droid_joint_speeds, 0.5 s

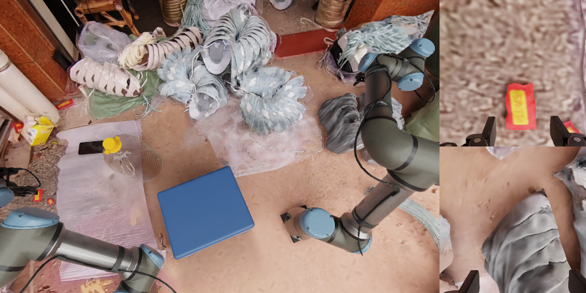R joints -132 -122 -68 -77 99 10, 479 -947 226, 14 7 -99, -78 -61 -15, 88. L joints -47 -134 -74 -62 91 56, 627 815 41, 0 -1 -100, -22 -98 1, 58. Camera 117 -25 1172, 33 -13 -94, -36 -93 0

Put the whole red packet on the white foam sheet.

[0.00, 0.00, 0.00, 0.00, 0.00, 0.00, 0.00, 0.00, -0.02, -0.01, 0.03, 0.00, 0.00, 0.33]
